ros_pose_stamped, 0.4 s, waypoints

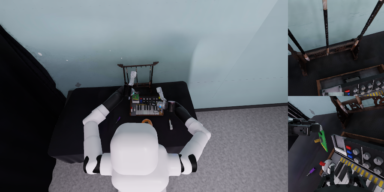R 565 -36 114, 43 79 -43, 48 -60 -63, 29. L 625 52 189, 55 -17 -82, -23 -97 5, 36. Camera -148 -30 1257, 57 1 -82, -1 -100 -1
right_pose: {position: {x: 0.5649, y: -0.0361, z: 0.1136}, orientation: {x: -0.837, y: -0.126, z: -0.319, w: 0.426}}
right_gripper: {position: 0.0288}
left_pose: {position: {x: 0.6246, y: 0.0521, z: 0.1888}, orientation: {x: 0.949, y: -0.102, z: 0.295, w: 0.056}}
left_gripper: {position: 0.0355}

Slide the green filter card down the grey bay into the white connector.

right_pose: {position: {x: 0.5650, y: -0.0361, z: 0.1137}, orientation: {x: -0.837, y: -0.125, z: -0.319, w: 0.426}}
right_gripper: {position: 0.0296}
left_pose: {position: {x: 0.6684, y: 0.0519, z: 0.1873}, orientation: {x: 0.942, y: -0.053, z: 0.331, w: 0.000}}
left_gripper: {position: 0.0000}
